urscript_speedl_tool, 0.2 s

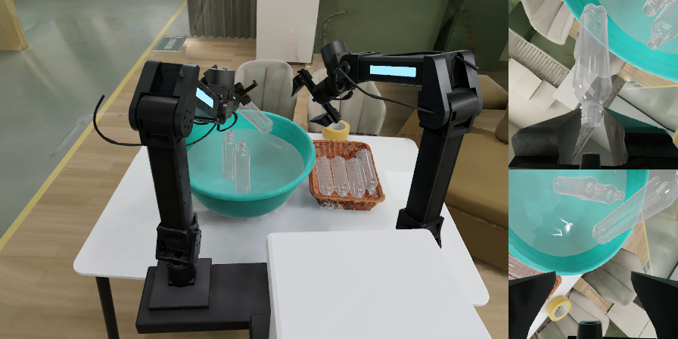R 145 487 907, -41 73 55, -60 -67 44, 85. L -45 478 936, 19 34 92, -82 56 -4, 25. Camera 847, 1 62 79, 100 -1 0

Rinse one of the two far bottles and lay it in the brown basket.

speedl(in_tool([0.066, 0.060, 0.003, -0.50, -0.05, 0.48]), a=5) # right
rq_move(0) # right
speedl(in_tool([-0.018, -0.009, -0.118, 0.18, -0.44, -0.52]), a=5) # left
rq_move(255) # left
